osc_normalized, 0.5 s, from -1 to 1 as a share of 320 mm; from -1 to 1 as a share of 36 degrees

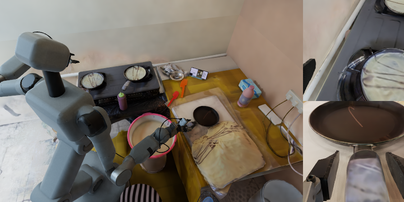R 541 -523 57, 85 -39 -35, -42 -91 -1, 55. L 422 454 310, 77 -29 -58, -37 -93 -3, 100. Camera -249 -698 1196, 54 36 -76, 55 -83 -1

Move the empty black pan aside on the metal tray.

[0.004, -0.003, -0.025, -0.006, -0.003, -0.001, 0.60, 0.000, 0.000, 0.000, 0.000, 0.000, 0.000, -1.00]
